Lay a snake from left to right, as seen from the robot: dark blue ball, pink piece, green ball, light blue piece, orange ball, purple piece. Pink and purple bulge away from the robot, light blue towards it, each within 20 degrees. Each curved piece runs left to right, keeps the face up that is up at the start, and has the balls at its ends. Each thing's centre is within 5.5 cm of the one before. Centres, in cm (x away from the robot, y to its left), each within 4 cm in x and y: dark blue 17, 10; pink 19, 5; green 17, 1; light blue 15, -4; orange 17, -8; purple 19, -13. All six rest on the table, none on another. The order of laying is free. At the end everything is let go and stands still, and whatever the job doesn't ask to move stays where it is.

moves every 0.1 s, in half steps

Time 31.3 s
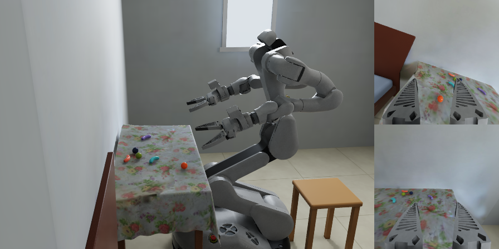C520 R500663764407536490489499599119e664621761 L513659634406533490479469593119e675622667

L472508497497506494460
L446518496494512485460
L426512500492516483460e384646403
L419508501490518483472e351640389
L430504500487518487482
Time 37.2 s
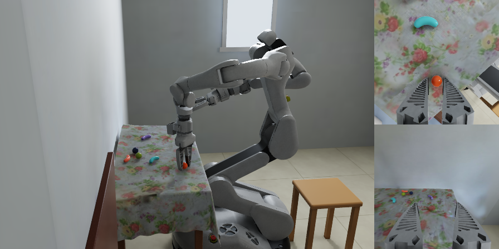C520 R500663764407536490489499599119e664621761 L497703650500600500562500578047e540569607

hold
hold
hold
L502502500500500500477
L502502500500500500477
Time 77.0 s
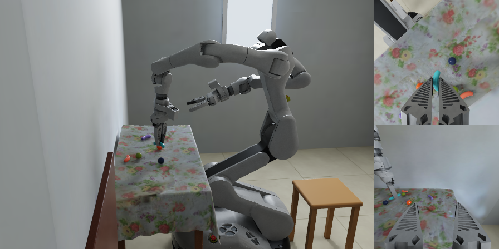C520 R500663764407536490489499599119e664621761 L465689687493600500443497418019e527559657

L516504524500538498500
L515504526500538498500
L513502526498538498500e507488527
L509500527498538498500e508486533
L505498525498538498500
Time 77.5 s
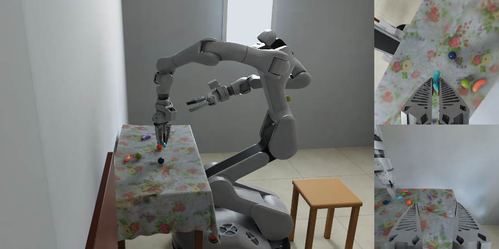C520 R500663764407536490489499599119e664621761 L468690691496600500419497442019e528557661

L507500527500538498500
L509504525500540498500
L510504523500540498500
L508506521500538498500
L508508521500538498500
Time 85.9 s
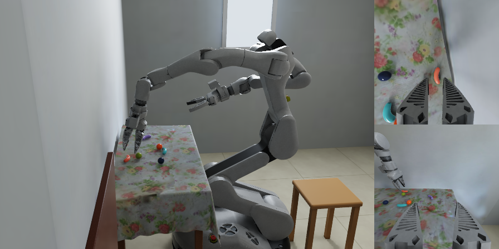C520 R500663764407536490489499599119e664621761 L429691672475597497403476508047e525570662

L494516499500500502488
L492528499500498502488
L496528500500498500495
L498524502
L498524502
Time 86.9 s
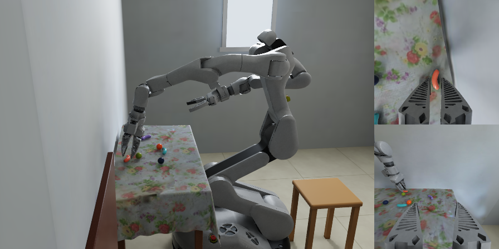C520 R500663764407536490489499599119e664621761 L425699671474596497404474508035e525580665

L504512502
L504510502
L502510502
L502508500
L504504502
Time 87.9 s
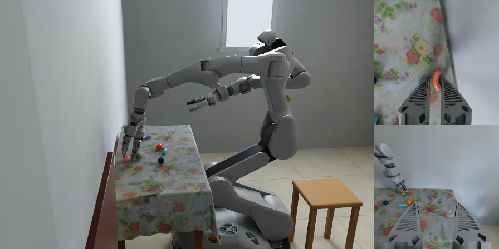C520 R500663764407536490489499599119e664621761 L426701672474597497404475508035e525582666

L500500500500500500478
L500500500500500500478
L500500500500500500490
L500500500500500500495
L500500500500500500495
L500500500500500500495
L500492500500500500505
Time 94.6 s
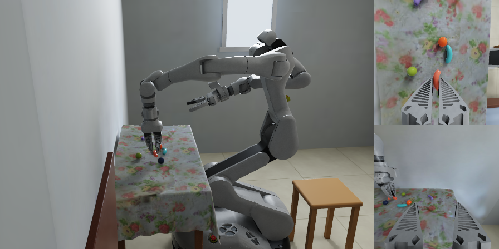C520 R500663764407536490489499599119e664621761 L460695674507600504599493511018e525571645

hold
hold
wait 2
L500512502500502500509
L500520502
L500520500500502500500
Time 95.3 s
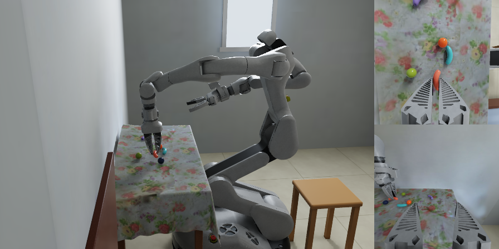C520 R500663764407536490489499599119e664621761 L460696675507600505599492510018e524572646

L500518498
L500518498
L500518496
L498514496e498502514
L498514496e498502516
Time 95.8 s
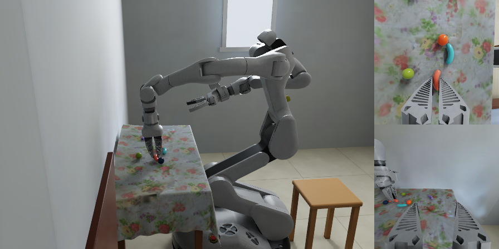C520 R500663764407536490489499599119e664621761 L460701675508600505599492510018e524574647

L496508504
L498506502
L500506500
L502506498
L502506498
L502504500
L502504500
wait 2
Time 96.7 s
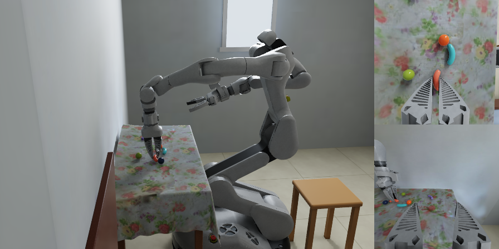C520 R500663764407536490489499599119e664621761 L460701675507600505599493509018e524575648

hold
hold
hold
L500500498500500500530
L500500500500500500530
L500500500500502500517
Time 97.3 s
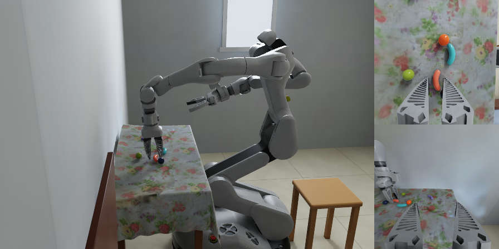C520 R500663764407536490489499599119e664621761 L460702675507600505599493509045e524575648

hold
hold
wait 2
L498492498
L498484498
L496470498
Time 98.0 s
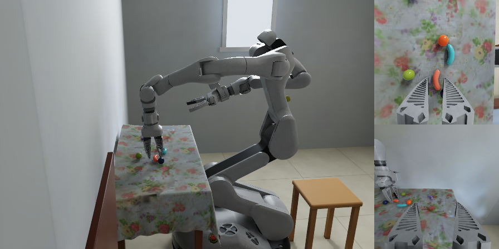C520 R500663764407536490489499599119e664621761 L460700675507600505599492508047e524573648

L496458498
L480452500499506506500
L463450504498514514500
L449464511498518516500
L444480512498516514500
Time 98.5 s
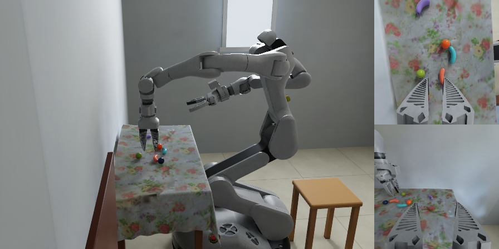C520 R500663764407536490489499599119e664621761 L452691676499600503600501499047e525568648

L452492513499514512500
L465498510499512508500
L473498507499508506500e499502524
L479504506497506506500e500502522
L477500512499508508500
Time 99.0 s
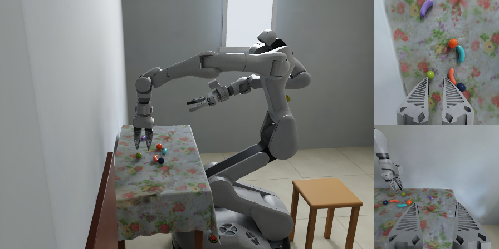C520 R500663764407536490489499599119e664621761 L444690677493600502599507491047e525570653

L481502508499506506500
L485504504500506504500
L487504505500506504500
L487506505500504504500
L488506503500504504500
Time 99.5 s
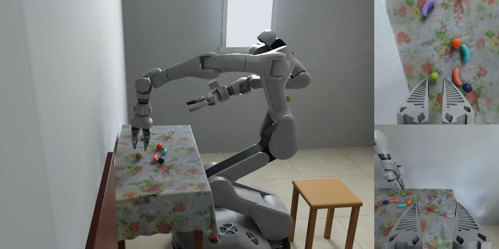C520 R500663764407536490489499599119e664621761 L441691678490599502599511487047e524571654

L490504503
L496502502
hold
hold
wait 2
L498516500
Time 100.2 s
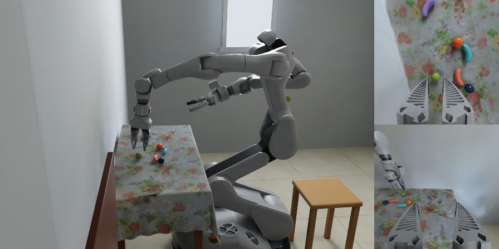C520 R500663764407536490489499599119e664621761 L440692678488599502598512486047e524572654

L496530500
L496526502
L498522502
L498520502
L500520502
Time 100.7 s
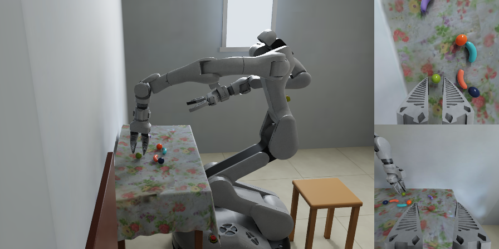C520 R500663764407536490489499599119e664621761 L439698678488599502598512486047e524577657

L500516502
L498514502
L498514502
L500514500
L500510500
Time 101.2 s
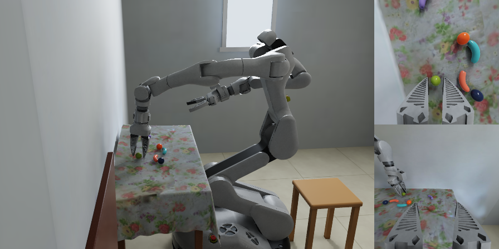C520 R500663764407536490489499599119e664621761 L439701678489599502598512486047e524580659

L498508500
L498504502
L500502502
hold
hold
hold
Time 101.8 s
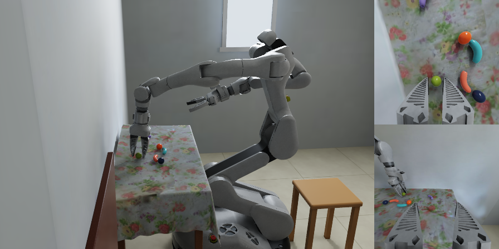C520 R500663764407536490489499599119e664621761 L438702679488599502598512486047e524581659

L502500500498502500478
L502500500498502500478
L502500500500500500490
L500500500500500500495
L498500500500500500495
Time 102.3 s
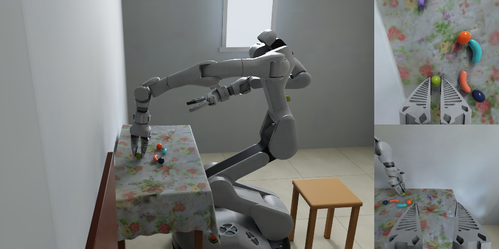C520 R500663764407536490489499599119e664621761 L438702679488599502598512485031e524580659

L498500500500500500495
L502492500500500500505
L500484500
L496466498
L496452500
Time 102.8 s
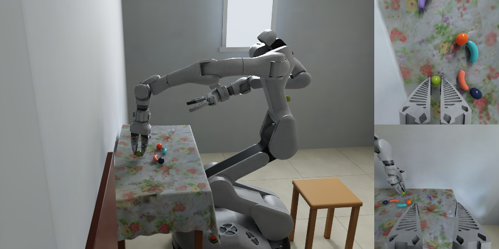C520 R500663764407536490489499599119e664621761 L439699679488599501598512484031e524578658

L510446503500504498500
L523444507498510496500
L543458513499514494500
L559472514499514494500
L557480512498512496500
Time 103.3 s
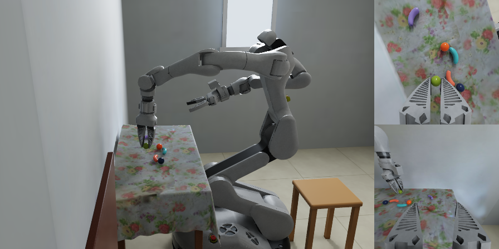C520 R500663764407536490489499599119e664621761 L448690682493600501597507475031e525567652

L555488512498514496500
L561498515499514494500
L559504514499512494500
L531500507498506498500
L521508506500506498500
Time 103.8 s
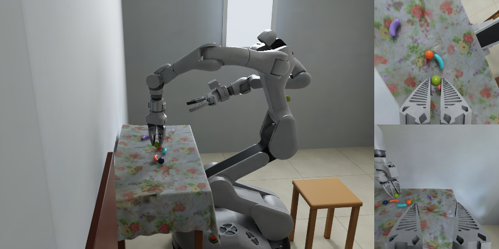C520 R500663764407536490489499599119e664621761 L462689685498600500593502464031e527560647

L523516507500508496500
L525518507498510496500
L512520503498506498500
L504522502
L498520500
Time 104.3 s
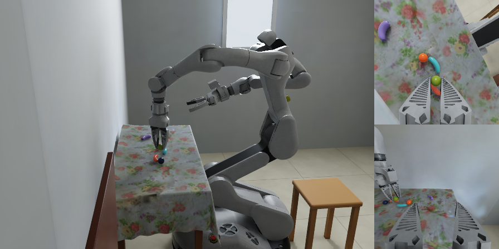C520 R500663764407536490489499599119e664621761 L466694686500600499592500460031e526562647

L496516500
L496510500
L498510500
L496512500
L496514500e499504512
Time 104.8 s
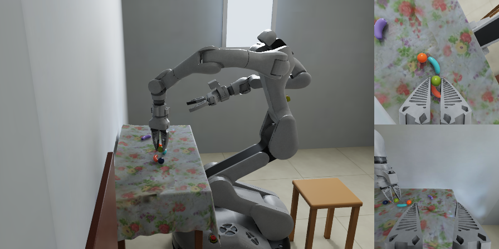C520 R500663764407536490489499599119e664621761 L466696686500600499592500460031e526563648

L496512500e499502512
L496502504
L496498504
L498498504
L498498504
hold
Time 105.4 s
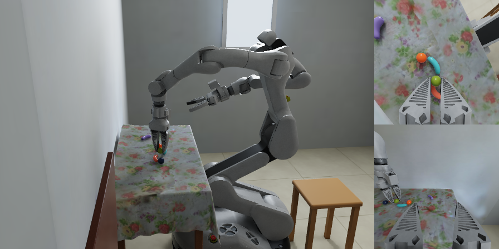C520 R500663764407536490489499599119e664621761 L466698686500600499591500459031e526564649

hold
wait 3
L498504500502500500509
L496508500
L496512498
L500516498
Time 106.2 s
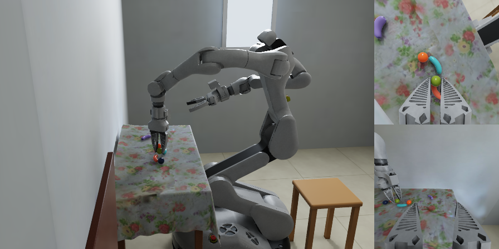C520 R500663764407536490489499599119e664621761 L465699686500600500592500460031e526565649

L502516500
L502512500
L500510498
L500510498
L500508498
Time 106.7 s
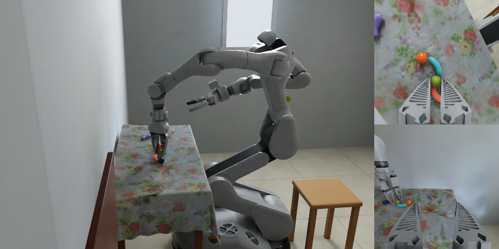C520 R500663764407536490489499599119e664621761 L465701686500600501592500460031e525566650

L500504498
L498502498
L498502498
hold
hold
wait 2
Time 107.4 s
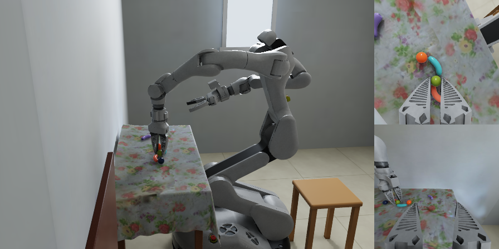C520 R500663764407536490489499599119e662624761 L465702686500600500592500460031e525566650

R472506497503496494460 L500500500500500500517
R445512492505494488460 L500500500500500500517
R425506486507492487460 L500496500500500500510
R419502485509490487474 L500490500
R417500485509490487483 L500486500
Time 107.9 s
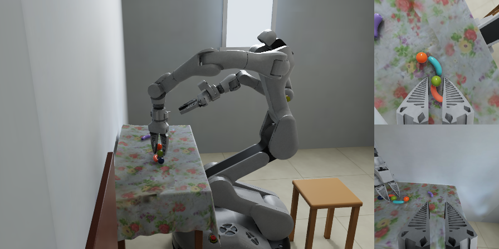C520 R490668763413547488484495599050e644646767 L465701686500600500591500460046e525566650

R443492488505492494500 L500488500
R443494490505492492500 L500482500
R439516487507490489500 L500474500
R451498491507494491500 L500480502
R454502493507494487500e357480672 L500478504
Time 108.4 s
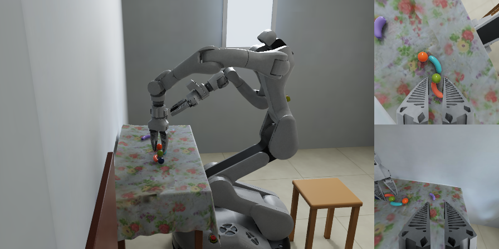C520 R475670758418554483475493597047e611660778 L465697685500600500591500459046e526563649

R467506505507498487500e378472658 L502484502
R473504511509498487500e390470639 L500488502
R452508513514496479500e344454640 L507478495
R431512509517492474500e307438628 L510464485
R418512511519490472500e299426609 L506460483
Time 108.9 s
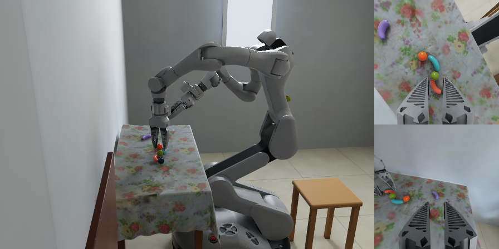C520 R470675753426564480468493595047e591655797 L466692684500600500591500459046e527559646

R412512515521488470500e297410591 L514464465
R407506520523490472500e311398572 L522466446
R411492527520494482500e350406544 L520466442
R424486518515494488500 L518470442
R440498498514490483500 L521474436
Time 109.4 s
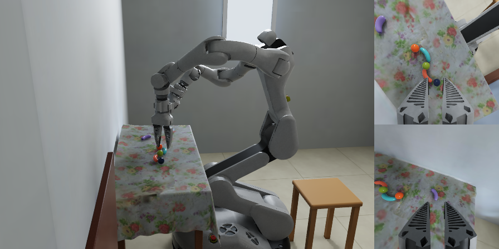C520 R457681752444581483457489590047e557639808 L471686673500600500591500459046e531552636

R446498496512490483500e403422500 L521478440
R446490498510492485500e409412500 L520480442
R450492495512492483500 L523482436
R451486493510492485500 L521482440
R451486487510490485500e418398473 L515486451
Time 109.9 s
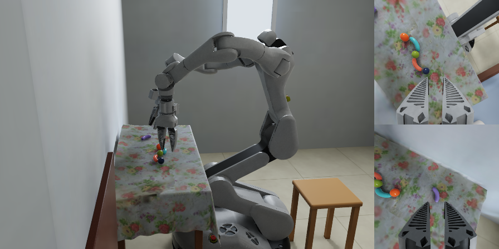C520 R450689750465593489445489583047e534618804 L478682655500600500591500459046e538546623

R455490489510488483500 L512490461
R449476486507492489500 L511492469
R460480484507492489500 L506492485
R475494485507490487500 L500494496
R477490485507492489500
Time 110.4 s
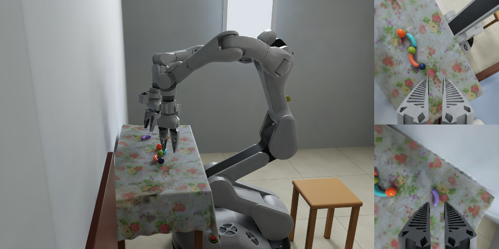C520 R444691748479598493437492577047e520602794 L479681650500600500592500460046e541545619

R481492486507492491500
R485496488505494492500
R491500489503496492500e482462462
R493504491505494492500e482460460
R480490484503494494500
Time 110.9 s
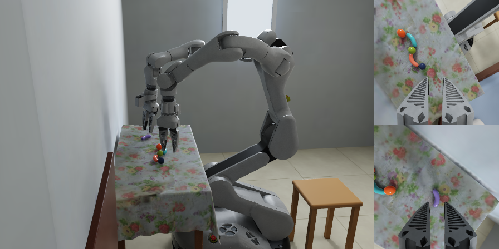C520 R442693747490599498432494573047e515593783 L479681650500600500592500460046e541545619

R483492486503494494500
R491496489
R493496491
R496498500
hold
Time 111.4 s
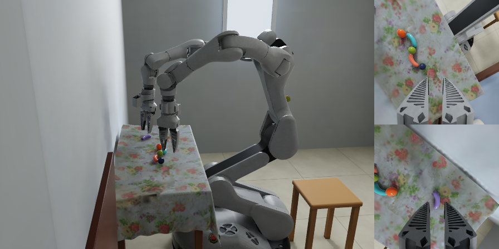C520 R441693745492600499431495572047e513591777 L479681650500600500592500460046e541545619

hold
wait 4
R498504500500500500489
R498508500500500500489
R498512500500500500495
R500516500
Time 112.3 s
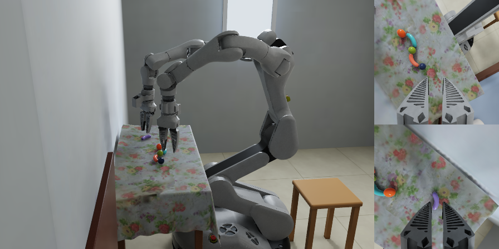C520 R440693745491600499431495572035e513592777 L479681650500600500592500460046e541545619

R502516500500498500500e500490500
R502514500e498486500
R490502495
R492504495
R498510498
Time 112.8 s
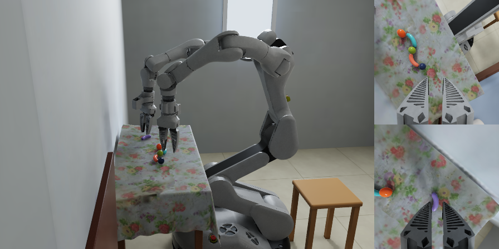C520 R439696746491600499430495571035e513591777 L479681650500600500592500460046e541545619

R502512498
R502514498e499494494
R502516500e499492494
R493506493
R495506493
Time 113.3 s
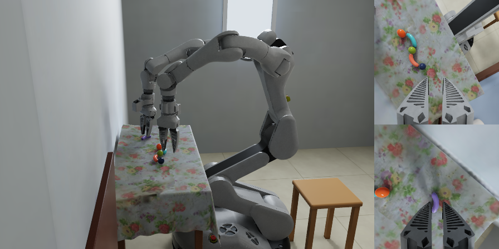C520 R440699746491600499430495571035e513590776 L479681650500600500592500460046e541545619

R498508496
R502512498
R502514498
R502516498
R502512500
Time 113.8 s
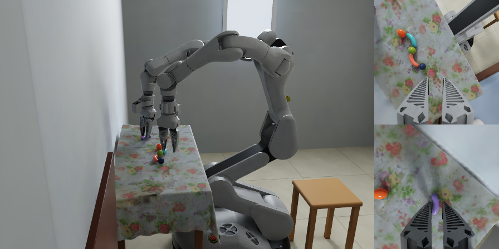C520 R439701746491600499430495571035e513592776 L479681650500600500592500460046e541545619

R502510500e499494494
R500510500e499494492
R495500491
R499498492
R500500496
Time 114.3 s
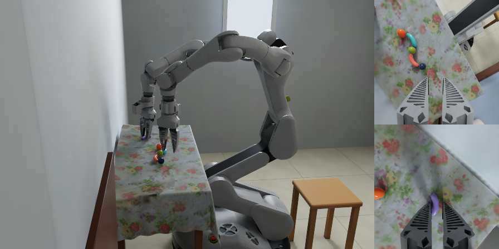C520 R439703746491600499430494571035e513591775 L479681650500600500592500460046e541545619

R500500496
R502500496
R502500496
hold
hold
hold
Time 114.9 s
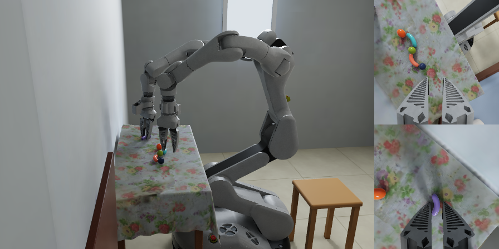C520 R440703746492600499430495571035e513591775 L479681650500600500592500460046e541545619

R500500500502500500478
R500500500502500500478
R500500500500500500490
R502500502500500500495
R502500502500500500495
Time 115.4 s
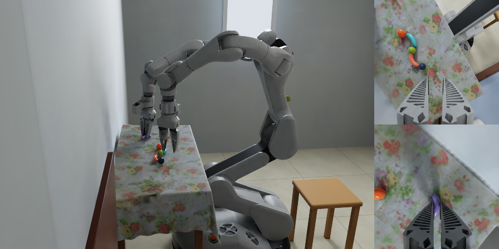C520 R439703746491600499430494571019e513591775 L479681650500600500592500460046e541545619

R500500500500500500495
R500492500500500500505
R500484500
R500466498
R502454498
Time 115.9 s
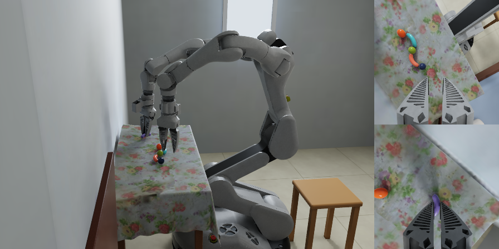C520 R439699746491600500430494571019e513588776 L479681650500600500592500460046e541545619

R503454494500488500500
R503460490500478498500
R509464477500468500500
R514466459498462500500
R521474452498460500500
